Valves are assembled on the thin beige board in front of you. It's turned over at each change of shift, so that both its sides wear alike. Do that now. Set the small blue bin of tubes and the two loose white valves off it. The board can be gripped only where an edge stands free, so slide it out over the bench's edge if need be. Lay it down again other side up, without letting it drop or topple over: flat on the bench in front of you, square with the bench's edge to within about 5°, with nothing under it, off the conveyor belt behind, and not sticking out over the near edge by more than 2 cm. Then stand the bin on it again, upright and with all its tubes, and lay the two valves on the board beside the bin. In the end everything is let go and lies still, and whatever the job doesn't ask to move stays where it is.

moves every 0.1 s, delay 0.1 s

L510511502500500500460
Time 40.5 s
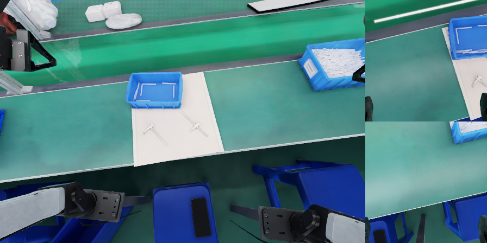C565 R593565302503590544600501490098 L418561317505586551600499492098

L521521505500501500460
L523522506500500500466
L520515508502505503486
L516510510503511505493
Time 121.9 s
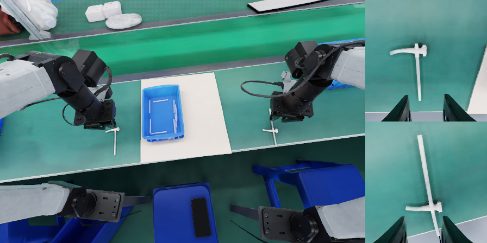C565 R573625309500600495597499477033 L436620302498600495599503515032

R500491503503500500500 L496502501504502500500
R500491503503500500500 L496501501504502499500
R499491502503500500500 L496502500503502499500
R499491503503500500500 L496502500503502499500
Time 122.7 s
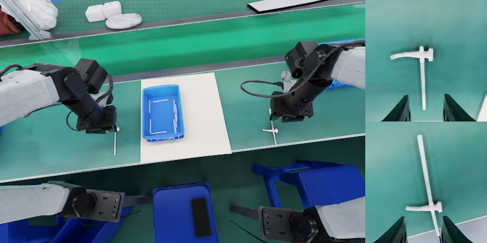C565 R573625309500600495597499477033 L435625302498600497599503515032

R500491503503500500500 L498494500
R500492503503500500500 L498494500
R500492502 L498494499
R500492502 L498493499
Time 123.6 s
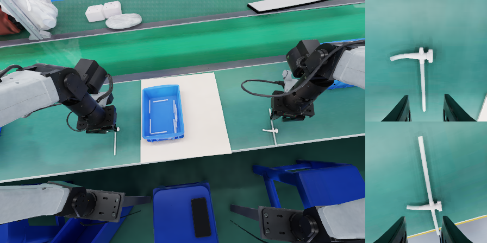C565 R573624309500600496597499477033 L435625302498600497599502515032

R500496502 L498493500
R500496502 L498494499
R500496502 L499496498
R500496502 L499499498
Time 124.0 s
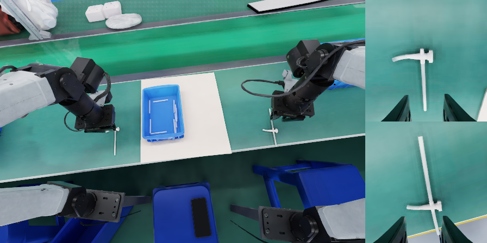C565 R573624309500600496597499477033 L434623303499600500599501514032

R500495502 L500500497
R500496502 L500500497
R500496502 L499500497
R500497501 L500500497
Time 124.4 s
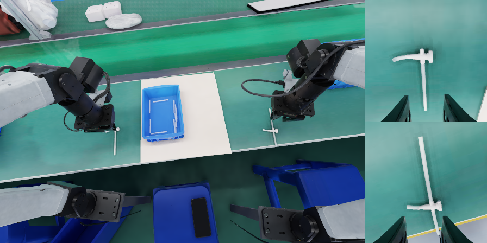C565 R573623309500600497597500477033 L434623303499600500599501513032

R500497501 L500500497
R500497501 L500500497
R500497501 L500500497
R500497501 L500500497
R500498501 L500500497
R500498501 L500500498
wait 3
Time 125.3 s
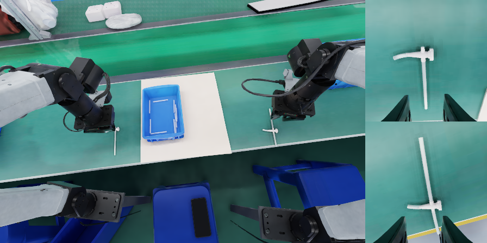C565 R573623309500600497597500477033 L434623302498600499599502513032

hold
R502510501500494500500 L499512499500499500500
R503520500500489500500 L499522498
R503521500500489500500 L499521499500498500500
R503527498499490500500 L500520504
R503528499499492500500 L501519508502498500500
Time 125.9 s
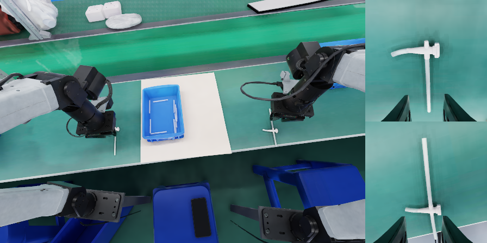C565 R573625309500600498599500484033 L434628300498600497599502513032

R503529499499493500500 L500521506
R503529498498495500500 L500520505
R502527498498497500500 L500517506
R502525498497498500500 L500515507502498500500
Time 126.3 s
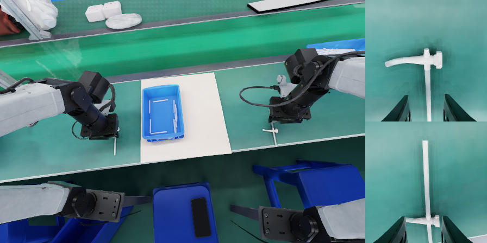C565 R574630310500600500599500489033 L433633299498600497599502513032

R501523497497498500500 L500513506
R501523496497498500500 L500513506
R501524495497498500500 L500513505
R501522495496499500500 L500512504
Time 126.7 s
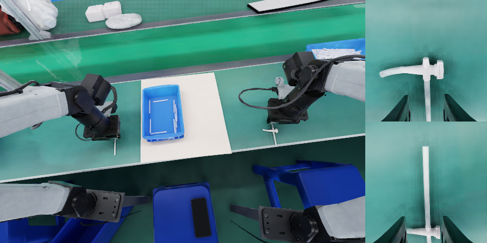C565 R574633310500600501599500489033 L434636300498600498599502513032

R501519495496499500500 L500509504
R501516495497499500500 L500506504
R501515494497499500500 L500506503
R501514494496499500500 L500506503
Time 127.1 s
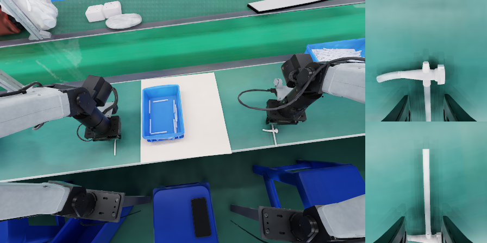C565 R574634310500600501599500489033 L434637300498600498599502513032

R501514493496499500500 L499506503
R501513493496499500500 L499506503
R501513493496499500500 L499506503
R501513494496499500500 L499506502
R501513493496499500500 L499506502
R501513493496499500500 L499506502
R501513494496499500500 L499506502
R501513494496499500500 L499506502
R501513493496499500500 L499506502
R501513493496499500500 L499506502
R501514493496499500500 L499506502
R501513493496499500500 L499506502
R501513493496499500500 L499506502
R501513493496499500500 L499506502
R501513494496499500500 L499506502
R501513493496499500500 L499506502
R501512494496499500500 L499506502
R501511494497499500500 L499506502
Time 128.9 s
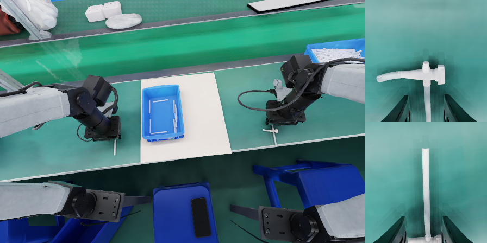C565 R574635310500600500599500490033 L434637300498600498599502513032

R501510495 L499506502
R501510495 L499506502
R501510495 L499506502
R500510495 L499506502
R500512495 L499506502500498500468
R501514495497499500500 L499506502500498500468
R501514495497499500500 L499506502500498500488
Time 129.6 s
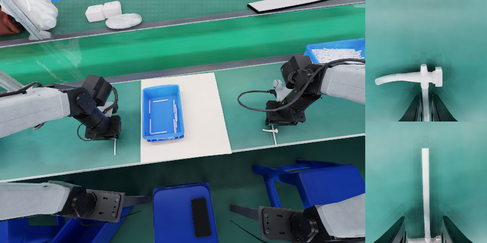C565 R574636310500600500599500490033 L434637301499600499599501513003

R500513495497499500500 L498505501
R500511495 L499505501
R500510495 L499505501
R500510495 L498506501
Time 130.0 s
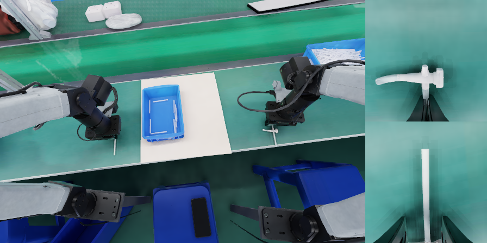C565 R574636310500600500599500490033 L434637301499600499599501514003

R500510495 L498506501
R500509495 L498505501
R500510495497500500500 L499505501
R500510495 L499505501
R500509495 L498505501
R500509495 L498506501
R500510495 L499505501
R500510495 L499505501
R500509495 L499505501
R500509495 L498505501
R500509495 L498505501
R500510495 L498505501
R500510495 L499505501
R500508495 L499505501
R500508495 L498505501
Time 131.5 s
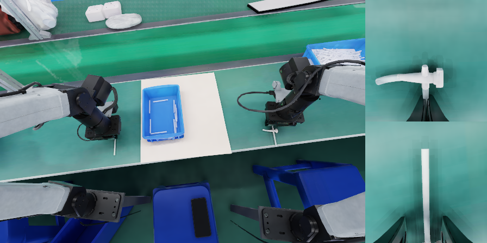C565 R574637310500600500599500490033 L434637301499600499599501514003

R500508495 L498505501
R500505495497500500468 L499490501
R500502495498500500468 L499475501
R500502495498500500487 L499475501
R500503496 L499464504
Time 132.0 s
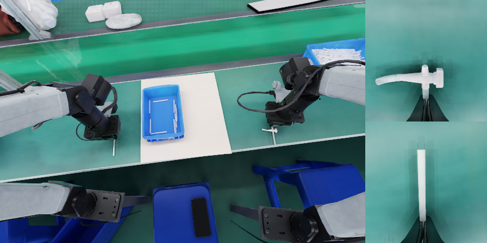C565 R574637310500600499599500490003 L434633301499600498599501514003

R500503497 L499460502
R500503497 L499453500
R500502497 L499462499
R500503497 L505463497
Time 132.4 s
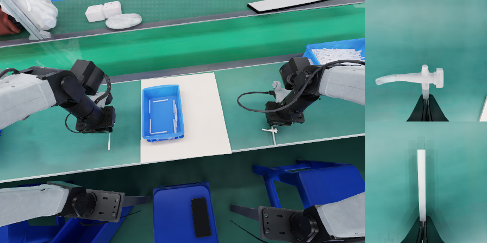C565 R574637310500600499599500490003 L434621303500600501599500514003

R500503497 L511463495497499501498
R500503497 L517458498
R500503497 L529469500
R500503497 L536483498498498501498
